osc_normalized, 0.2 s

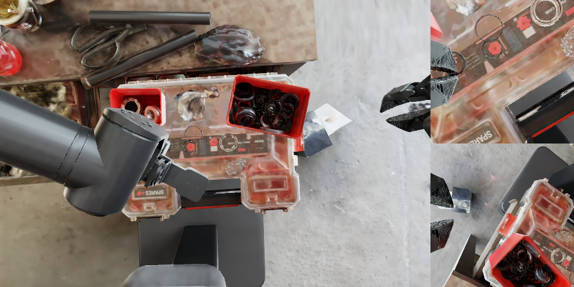R 286 -414 185, -14 21 -97, 83 56 0, 18. L 224 47 38, 0 0 -100, -86 51 0, 4. Camera 260 -83 769, -3 0 -100, -4 -100 0

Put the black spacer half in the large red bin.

[-0.001, -0.001, 0.000, -0.002, 0.003, 0.001, 0.60, 0.091, -0.234, 0.194, -0.161, 0.078, 0.076, 1.00]
